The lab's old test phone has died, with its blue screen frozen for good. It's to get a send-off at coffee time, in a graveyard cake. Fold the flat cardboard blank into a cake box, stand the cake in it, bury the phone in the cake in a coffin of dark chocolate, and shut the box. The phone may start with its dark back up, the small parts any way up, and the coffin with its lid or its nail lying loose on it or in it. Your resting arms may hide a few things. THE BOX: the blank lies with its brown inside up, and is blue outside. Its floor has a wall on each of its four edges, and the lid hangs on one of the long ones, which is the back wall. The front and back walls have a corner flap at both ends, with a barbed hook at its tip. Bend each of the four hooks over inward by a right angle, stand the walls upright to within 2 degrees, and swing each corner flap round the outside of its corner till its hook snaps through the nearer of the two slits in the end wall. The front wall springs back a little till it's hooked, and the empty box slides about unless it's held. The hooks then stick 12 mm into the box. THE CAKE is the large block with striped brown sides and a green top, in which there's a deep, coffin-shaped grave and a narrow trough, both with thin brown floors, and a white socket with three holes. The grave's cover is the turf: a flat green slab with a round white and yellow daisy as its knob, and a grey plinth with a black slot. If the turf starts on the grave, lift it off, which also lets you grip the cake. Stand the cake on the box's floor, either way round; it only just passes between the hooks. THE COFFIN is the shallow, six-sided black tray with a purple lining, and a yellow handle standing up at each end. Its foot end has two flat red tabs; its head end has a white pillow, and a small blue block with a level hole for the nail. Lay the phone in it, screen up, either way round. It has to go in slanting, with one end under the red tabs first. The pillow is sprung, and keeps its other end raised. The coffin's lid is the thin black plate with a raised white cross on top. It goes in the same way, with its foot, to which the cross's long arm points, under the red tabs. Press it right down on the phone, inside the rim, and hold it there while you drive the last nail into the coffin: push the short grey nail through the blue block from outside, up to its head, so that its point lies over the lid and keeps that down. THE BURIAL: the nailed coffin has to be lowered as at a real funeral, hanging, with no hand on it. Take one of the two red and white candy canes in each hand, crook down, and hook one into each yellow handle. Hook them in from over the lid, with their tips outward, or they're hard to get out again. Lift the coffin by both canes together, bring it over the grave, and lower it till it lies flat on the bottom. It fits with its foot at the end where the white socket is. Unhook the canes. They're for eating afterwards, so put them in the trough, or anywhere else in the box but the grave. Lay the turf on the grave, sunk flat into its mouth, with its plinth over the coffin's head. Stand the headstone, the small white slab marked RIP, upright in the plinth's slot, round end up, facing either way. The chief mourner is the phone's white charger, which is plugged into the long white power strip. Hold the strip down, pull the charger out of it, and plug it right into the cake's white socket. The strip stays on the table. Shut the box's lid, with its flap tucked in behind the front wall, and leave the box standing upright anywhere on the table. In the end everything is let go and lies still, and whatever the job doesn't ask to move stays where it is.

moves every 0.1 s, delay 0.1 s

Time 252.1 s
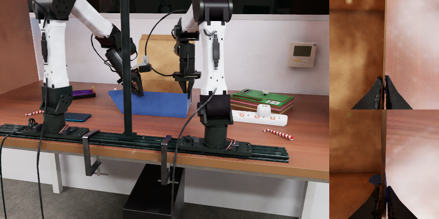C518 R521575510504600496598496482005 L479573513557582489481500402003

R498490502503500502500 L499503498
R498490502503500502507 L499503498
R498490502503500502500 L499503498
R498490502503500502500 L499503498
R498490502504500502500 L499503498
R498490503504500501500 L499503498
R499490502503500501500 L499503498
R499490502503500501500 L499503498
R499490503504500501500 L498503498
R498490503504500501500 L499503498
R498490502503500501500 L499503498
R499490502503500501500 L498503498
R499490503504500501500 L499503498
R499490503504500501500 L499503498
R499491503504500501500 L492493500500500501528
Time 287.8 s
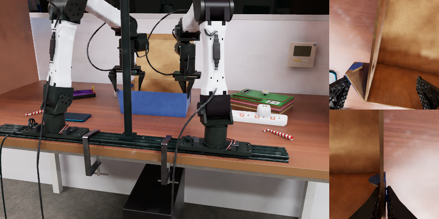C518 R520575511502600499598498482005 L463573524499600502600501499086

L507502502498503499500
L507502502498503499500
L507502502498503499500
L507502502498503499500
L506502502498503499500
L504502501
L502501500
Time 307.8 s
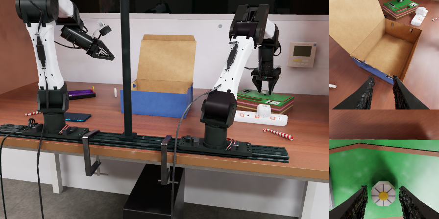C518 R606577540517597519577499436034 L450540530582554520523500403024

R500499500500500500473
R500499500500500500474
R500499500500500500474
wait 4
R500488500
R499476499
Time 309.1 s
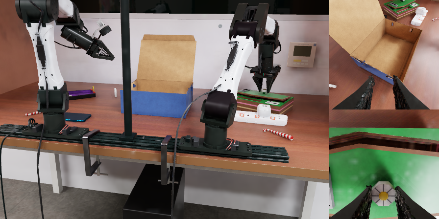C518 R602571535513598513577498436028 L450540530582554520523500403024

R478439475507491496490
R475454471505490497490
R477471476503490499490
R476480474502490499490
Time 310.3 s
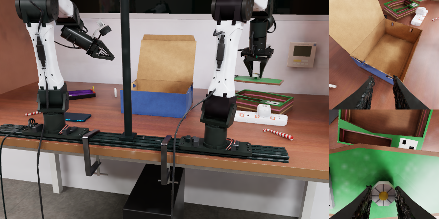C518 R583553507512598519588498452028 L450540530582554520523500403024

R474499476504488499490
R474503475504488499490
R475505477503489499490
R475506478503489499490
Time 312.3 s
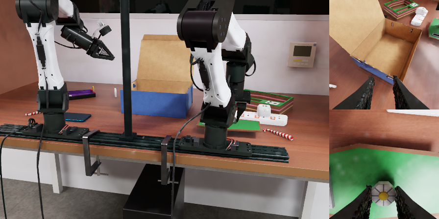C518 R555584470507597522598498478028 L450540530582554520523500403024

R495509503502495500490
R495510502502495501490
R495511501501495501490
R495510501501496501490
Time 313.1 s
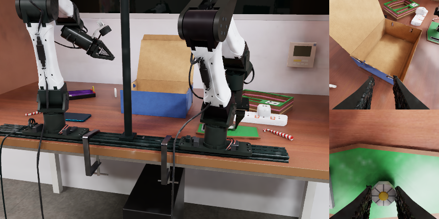C518 R554589471507597524598499479028 L450540530582554520523500403024

R496504499500497501490
R496504498500497500490
R496503499499497500490
R496504498499497500490
R496504498499497500490
R496503498499497500490
R496504498499497500490
R496504498499497500490
R496503498499497500490
R496504498499497500490
R496504498499497500490
R496504498499497500490
R496504498499497500534
R496504498499497500534
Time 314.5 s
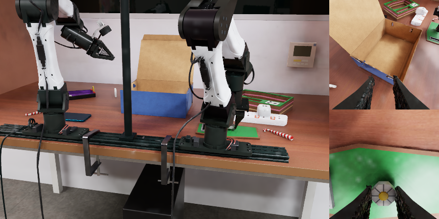C518 R554589471506597525598499480031 L450540530582554520523500403024

R497503498499497500526
hold
R501499501
hold
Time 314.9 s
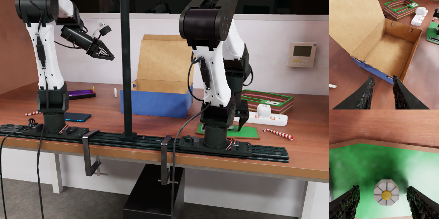C518 R553590471505597524598499481060 L450540530582554520523500403024

R501499502
R501499502
R501499501
R501498502
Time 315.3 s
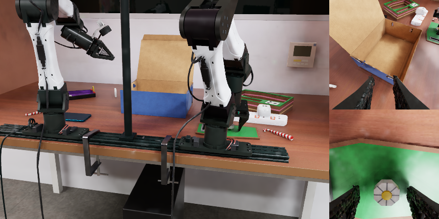C518 R553591470505597523598499482060 L450540530582554520523500403024

R501498502
R501498502
R501498502
R501498502
R501498502
R501498502
R501498502
R501498502
R501498502
R500485498
R500473495
R510459508503495499500
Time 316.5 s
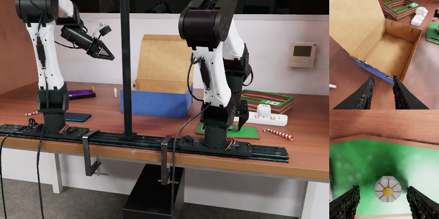C518 R552588468503598521599500483060 L450540530582554520523500403024

R520452523504490498500
R524459531503485498500
R523471532501482500500
R520479529500482500500
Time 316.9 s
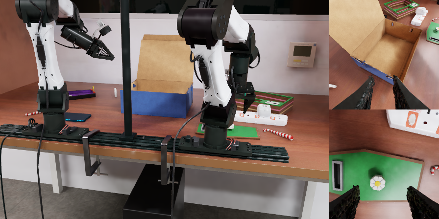C518 R558576475504597523600497492060 L450540530582554520523500403024

R521481530500481500500
R523481532500480500500
R522484530500482501500
R522486531500481501500
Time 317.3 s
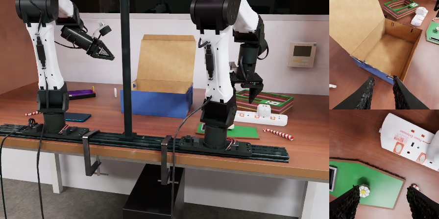C518 R567570486500598521599497513060 L450540530582554520523500403024

R523487532501481501500
R522488530501482501500
R522489530501482500500
R523490531500481500500
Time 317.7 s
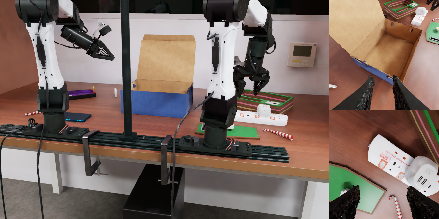C518 R573567494497598520595497530060 L450540530582554520523500403024

R522492529500483501500
R523494530500482501500
R525494531500481501500
R523496529501483501500
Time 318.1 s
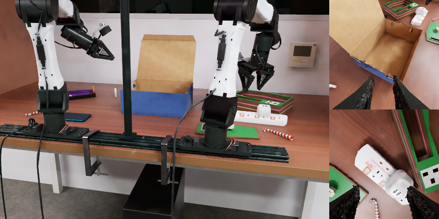C518 R582564506494598516587498549060 L450540530582554520523500403024

R524498529501483501500
R523499528500483501500
R523501528500484501500
R515502517500489501500
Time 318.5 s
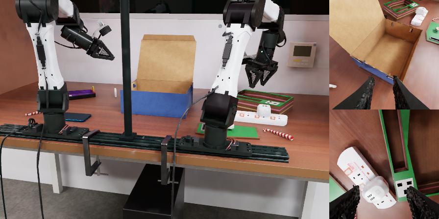C518 R589563514492599514578498562060 L450540530582554520523500403024

R513504514501490501500
R512503512500491501500
R513505513500492502500
R511507510499494502500
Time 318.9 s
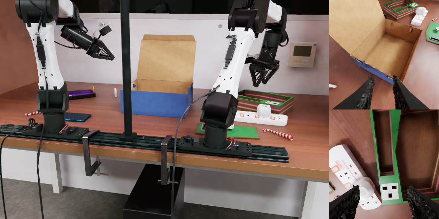C518 R593564520491599513570497571060 L450540530582554520523500403024

R509507508500495502500
R508505507500496502500
R508505506500496502500
R508505506499497502500
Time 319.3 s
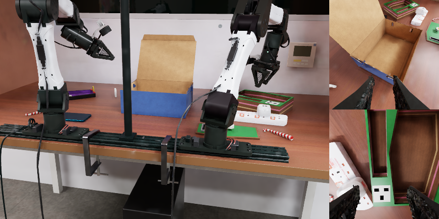C518 R595564523490599512566497575060 L450540530582554520523500403024

R508506506499497502500
R507506504499498502500
R505505502
R503504499
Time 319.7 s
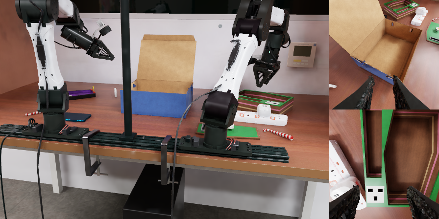C518 R597565525489599512563498578060 L450540530582554520523500403024

R503504499
R503504499
R503504499
R503505499
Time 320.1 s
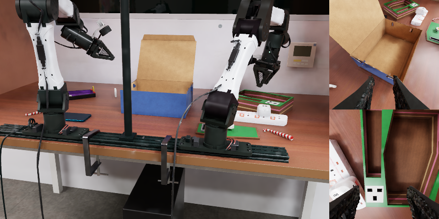C518 R597565525490599512563497578060 L450540530582554520523500403024

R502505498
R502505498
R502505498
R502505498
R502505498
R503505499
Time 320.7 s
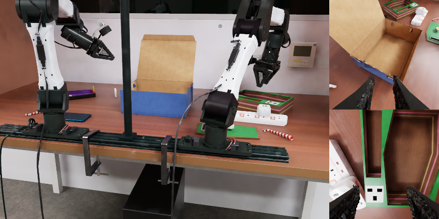C518 R597565525489599511563498578060 L450540530582554520523500403024

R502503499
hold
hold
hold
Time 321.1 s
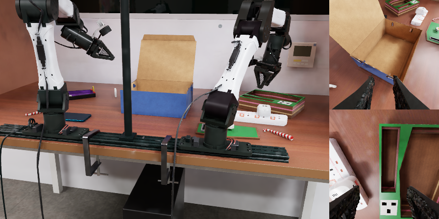C518 R598566524489599510563499577060 L450540530582554520523500403024

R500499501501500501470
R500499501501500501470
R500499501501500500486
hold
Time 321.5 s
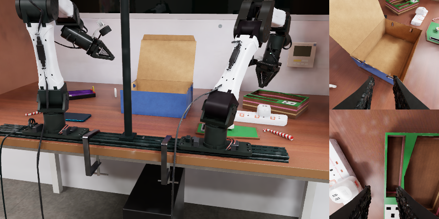C518 R598566524488599511563499577031 L450540530582554520523500403024

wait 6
R509505498
R519510497
R527514497
R528516498499501500500
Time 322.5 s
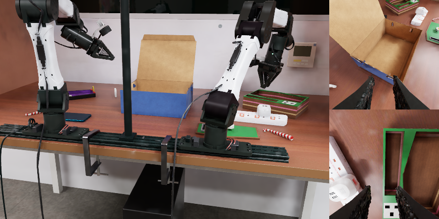C518 R601567524488599512564499577031 L450540530582554520523500403024

R521512500
R515509502
R514508503
R513508503
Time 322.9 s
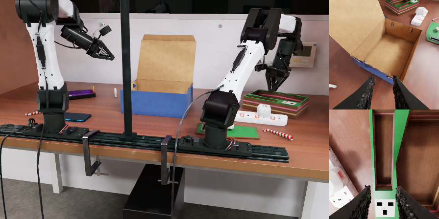C518 R608571524488599511565499576031 L450540530582554520523500403024

R511509502
R509508503
R507507504
R507507505
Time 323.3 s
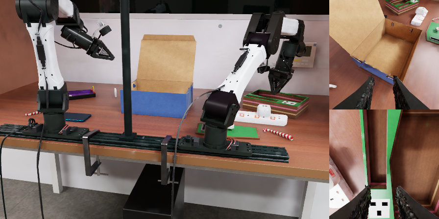C518 R611573525488599512564499577031 L450540530582554520523501403024

R507507506
R505506504
R504506502
R502504501
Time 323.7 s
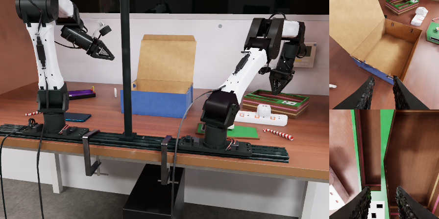C518 R612574526488599511564499577031 L450540530582554520523501403024

R502503501
R502503501
R502503500
R502504500
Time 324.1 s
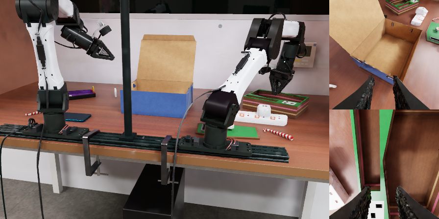C518 R612574526488599512564499577031 L450540530582554520523501403024

R501504500
R501504500
R501504500
R501504500
R501504500
R501504500
R501504500
R502502500
hold
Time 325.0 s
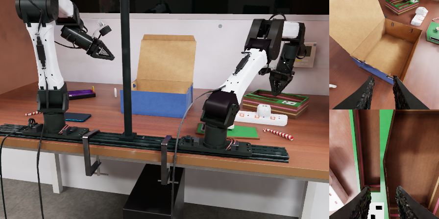C518 R612575526488599511564499577031 L450540530582554520523501403024

hold
hold
hold
hold
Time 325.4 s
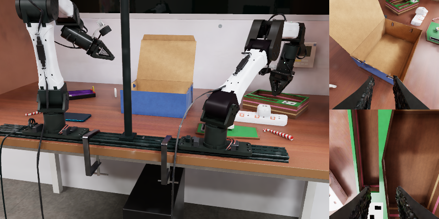C518 R613575527488599511564499577031 L450540530582554520523501403024

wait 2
R499508499
R498515500
R495519498
R494512498
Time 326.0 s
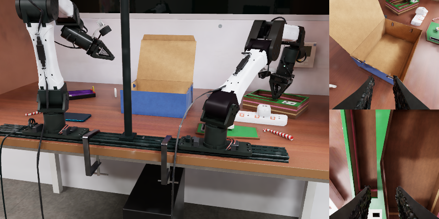C518 R613581526487599510564501577031 L450540530582554520523501403024

R495502499
R496497501
R496496501
R496496502
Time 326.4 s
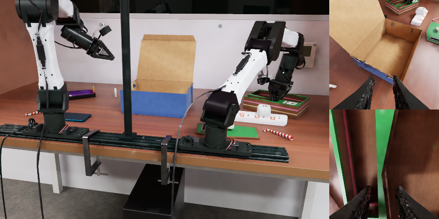C518 R612585526486599510564502577031 L450540530582554520523501403024

R495496501
R495499501
R495502501
R495502501
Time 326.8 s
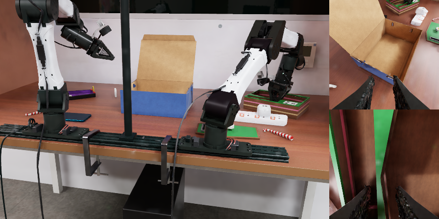C518 R612585526487599510564500577031 L450540530582554520523501403024

R495502501
R496502500
R496502500
R497502500
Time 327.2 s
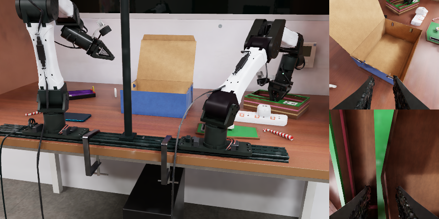C518 R612585526487599511564500577031 L450540530582554520523501403024

R497502500
R497502500
R497502500
R497502500
R497502500
R497502500
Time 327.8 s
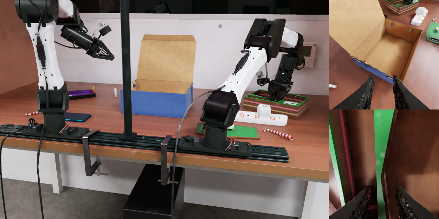C518 R612585526488599511564499577031 L450540530582554520523501403024

R497502500
R497502500
R497502500
R497502500
R497502500
R497502500
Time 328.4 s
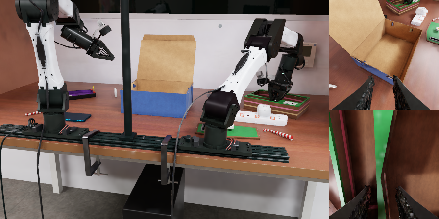C518 R612585526488599511564499576031 L450540530582554520523501403024

R497502500
R497502500
R497502500
R497502500
R497502500
R497502500
R497502500
R497502500
R497502500500500502470
R497502500500500502470
